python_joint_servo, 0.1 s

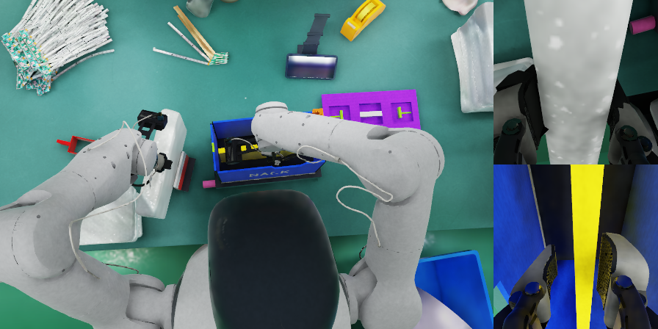R joints -133 89 125 -100 20 -23 40, 367 -59 169, 0 -1 -100, 100 5 0, 34. L joints 109 72 -96 -124 -65 5 -27, 336 244 217, 9 -3 -100, -27 -96 0, 46. Camera 147 17 1279, 16 -1 -99, -6 -100 0
right.servo_j([-2.317, 1.547, 2.185, -1.745, 0.349, -0.394, 0.703])
right.gripper.move(0.034)
left.servo_j([1.898, 1.251, -1.681, -2.162, -1.133, 0.081, -0.469])
left.gripper.move(0.046)

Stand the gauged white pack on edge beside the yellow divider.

right.servo_j([-2.192, 1.491, 2.223, -1.766, 0.407, -0.470, 0.757])
left.servo_j([1.754, 1.249, -1.698, -2.152, -1.146, 0.039, -0.597])
left.gripper.move(0.025)
